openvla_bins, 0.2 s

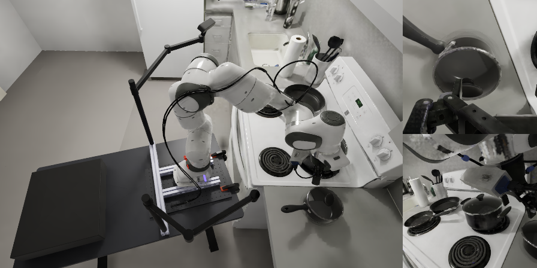R 492 176 888, 26 67 70, 47 -72 52, 88. Camera 1004, 0 -60 -80

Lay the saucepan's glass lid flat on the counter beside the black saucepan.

136 145 124 127 133 133 255
